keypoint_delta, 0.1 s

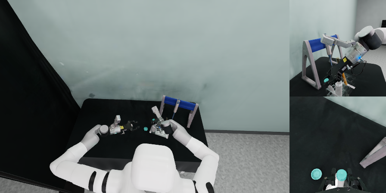R 94 1092 622, -31 71 64, 88 -5 47, 26. L -49 1012 532, 93 17 32, 33 -2 -94, 33. Camera 1215, 1 78 63, 100 -1 0

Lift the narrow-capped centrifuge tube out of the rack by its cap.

R500500500523498513478501488 L503503512499493500504493492
